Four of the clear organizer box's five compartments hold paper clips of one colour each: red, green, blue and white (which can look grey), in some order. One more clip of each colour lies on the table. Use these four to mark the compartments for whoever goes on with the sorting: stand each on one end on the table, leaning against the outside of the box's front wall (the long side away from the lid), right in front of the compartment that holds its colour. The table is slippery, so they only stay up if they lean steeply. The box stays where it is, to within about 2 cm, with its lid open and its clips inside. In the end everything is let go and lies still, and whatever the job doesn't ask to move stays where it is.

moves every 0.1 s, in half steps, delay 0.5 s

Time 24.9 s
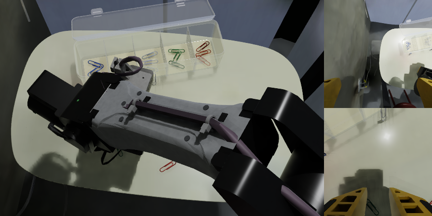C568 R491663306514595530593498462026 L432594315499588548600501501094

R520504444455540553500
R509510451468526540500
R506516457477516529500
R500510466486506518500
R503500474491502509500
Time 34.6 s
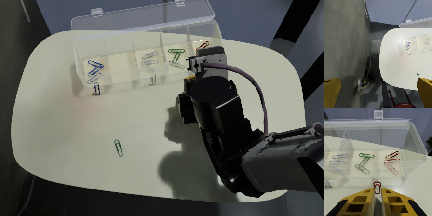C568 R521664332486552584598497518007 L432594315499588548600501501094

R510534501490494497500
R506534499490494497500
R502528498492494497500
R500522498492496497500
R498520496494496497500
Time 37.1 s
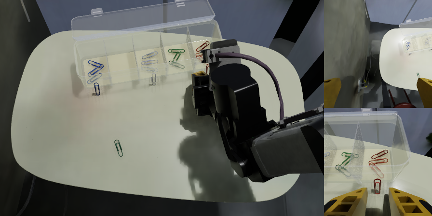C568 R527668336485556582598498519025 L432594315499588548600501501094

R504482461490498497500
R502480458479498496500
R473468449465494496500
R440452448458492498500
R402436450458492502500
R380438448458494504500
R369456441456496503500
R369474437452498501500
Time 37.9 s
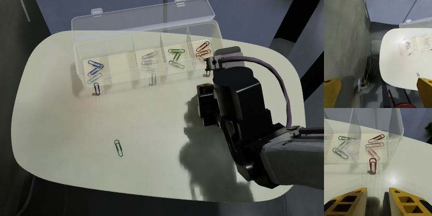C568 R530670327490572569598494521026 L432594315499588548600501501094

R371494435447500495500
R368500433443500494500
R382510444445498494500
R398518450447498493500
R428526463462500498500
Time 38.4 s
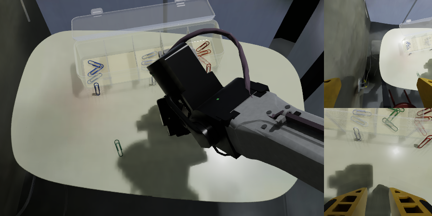C568 R509661313492593536594495533026 L432594315499588548600501501094

R447530471478500500500
R471518477488500501500
R484506484494502501500
R491500489
R493500491
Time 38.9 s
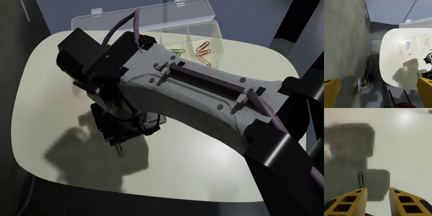C568 R488664304501600501593499537026 L432594315499588548600501501094

R493500491
R493500491
R493500493
R497502494
hold
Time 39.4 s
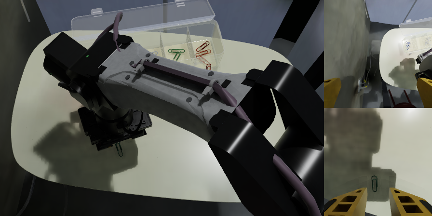C568 R485666302500600497593501536026 L432594315499588548600501501094

hold
hold
R500506496498498498500
R499512494
R499512492498496496500
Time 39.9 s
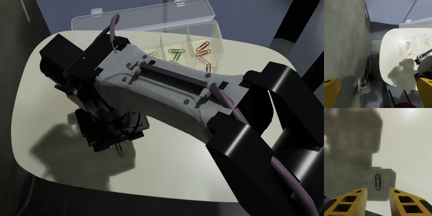C568 R484666301500600496593502536026 L432594315499588548600501501094

R499512492
R499514494498496496500
R502514496
R502516498498498496500
R502514498498498496500
R502512498
R504512498498498498500
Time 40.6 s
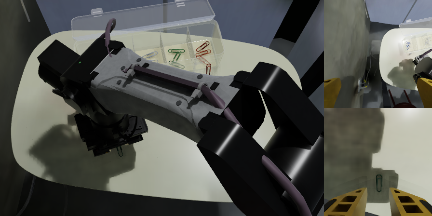C568 R484668299502600494593500537026 L432594315499588548600501501094

R504512498498498498500
R504512498
R506516497498498496500
R500500500500500500500
hold
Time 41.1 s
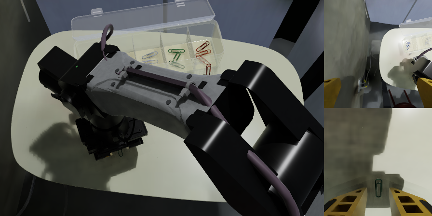C568 R485671299505600492593498537026 L432594315499588548600501501094

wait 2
R502504500500500500481
R502506498498500498481
R502506498498500498492
R502506498
R502506498
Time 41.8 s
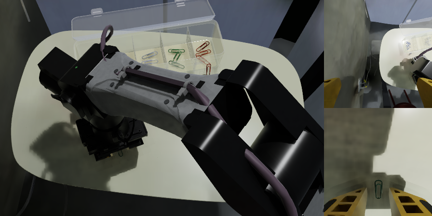C568 R485672298505600492593498537026 L432594315499588548600501501094

R502506498
R502506498
R502506498
R502506498
R502506498
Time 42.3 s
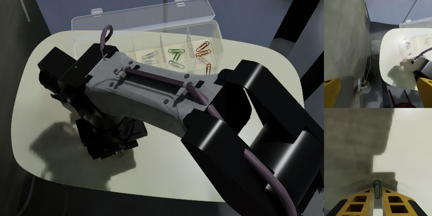C568 R485672298505599492593498537007 L432594315499588548600501501094

R500494500502500502500
R496482502505500506500
R498476504513502509500
R501472506523502512500
R509464511538504516500
R522456518550508515500
R540450532560510514500
R551446547566514515500
R564450558568514513500
R571456561566514511500
R577462562565514507500
R581464564563514504500
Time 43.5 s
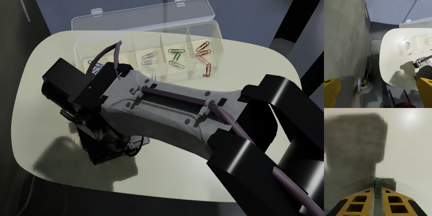C568 R484670299493599511593502536007 L432594315499588548600501501094

R585468568561516502500
R583470568561516502500
R581474562558514498500
R582478556556514496500
R578482552554514494500
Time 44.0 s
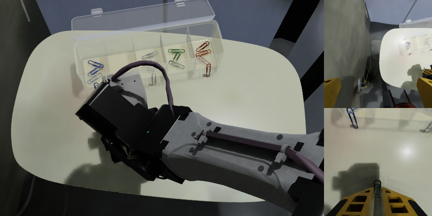C568 R492666308480585549595504531007 L432594315499588548600501501094

R575492549552514493500
R568510539543514486500
R565518529534514482500
R555520530522512484500
R550520535512510485500
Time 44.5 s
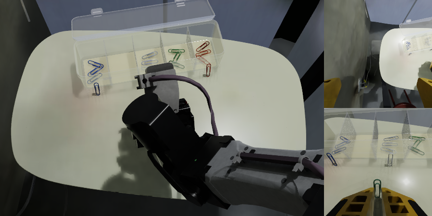C568 R500661321475556579597507525007 L432594315499588548600501501094

R539512524507508487500
R526498513505506491500
R513486507506502495500
R513484507506504497500
R513484507506504499500
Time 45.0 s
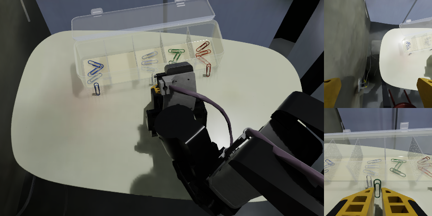C568 R507665329480538590598501521007 L432594315499588548600501501094

R513484507506504499500
R513486507
R510490503
R508490501
R506490501
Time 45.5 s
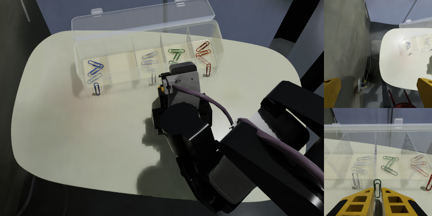C568 R509666330482538591598497521007 L432594315499588548600501501094

R506492499
R504492502
R502496500
hold
hold
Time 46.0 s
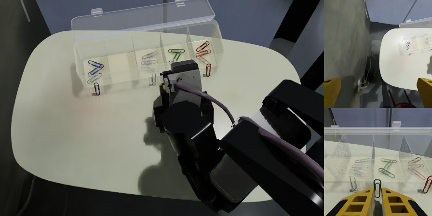C568 R510665331483537591598496520007 L432594315499588548600501501094

hold
hold
R504506504498500500500
R509510507496500500500
R511514511
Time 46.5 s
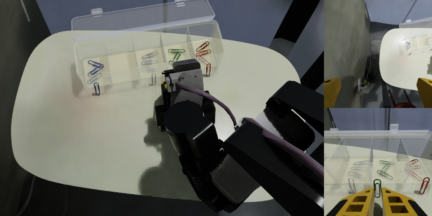C568 R510664331484536592598496519007 L432594315499588548600501501094

R507516509492496501500
R501520508492494501500
R499522506492494501500
R494520505492494501500
R494522505492494501500
R492520503492492501500
R492520503494492501500
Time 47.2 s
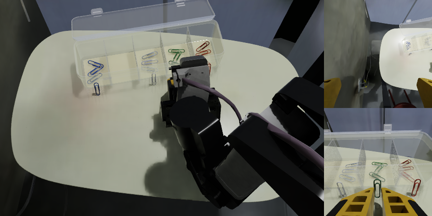C568 R514665333486537592599497516007 L432594315499588548600501501094

R490518501494494501500
R488518499494494501500
R488518499494494501500
R488518499494494499500
R490516501496496498500
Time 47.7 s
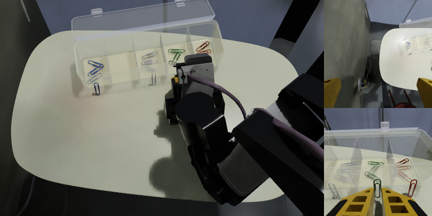C568 R515665334486538591599498516007 L432594315499588548600501501094

R492508503
R492500505
R494496503
R496498502
hold
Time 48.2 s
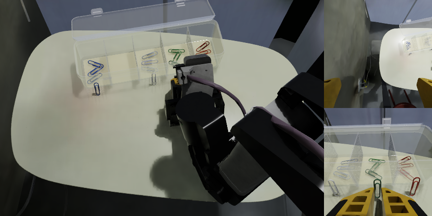C568 R515668333485541590598498518007 L432594315499588548600501501094

hold
R500500500500500500519
R500500500500500500519
R502500500500500500511
hold
